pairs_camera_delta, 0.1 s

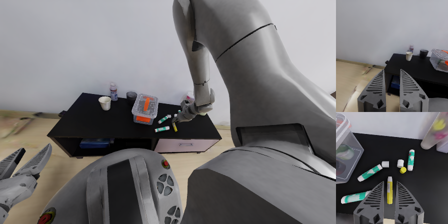R 62 79 763, -36 37 86, 93 2 38, 40. L -459 132 324, -46 -42 78, 88 -9 47, 53. Base. Head -32 48. Camera 873, 28 -70 -66

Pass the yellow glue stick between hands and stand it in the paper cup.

R: position x=-5 y=+8 z=+13 rotation rx=-0.3 ry=+0.2 rz=+0.1 grip=-1 | L: position x=+9 y=-5 z=+5 rotation rx=+0.5 ry=+1.6 rz=+2.4 grip=-2 | base forward=+0 left=+0 turn_left=+0.0
